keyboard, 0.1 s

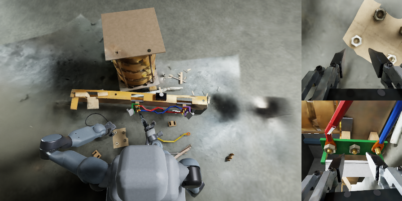R -72 1259 364, -45 6 89, 14 99 0, 42. L -335 1474 250, 13 98 12, 67 0 -74, 42. Camera 1546, 1 93 36, 100 -1 0

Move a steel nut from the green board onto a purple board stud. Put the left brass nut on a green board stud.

R> a1
